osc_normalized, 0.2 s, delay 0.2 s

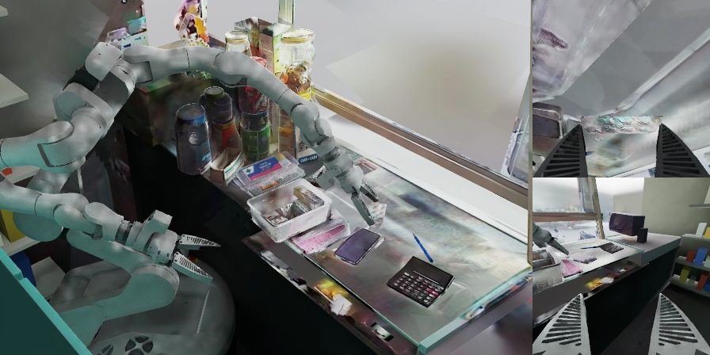R 337 -262 99, 93 1 -37, 1 -100 1, 119. L 798 126 18, 61 -10 -79, 16 99 0, 119. Camera 609 -1489 1236, -8 82 -56, 99 10 0

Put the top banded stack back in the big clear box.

[0.000, 0.000, 0.000, 0.000, 0.000, 0.000, -0.98, -0.001, 0.002, 0.074, 0.000, 0.000, 0.000, -1.00]
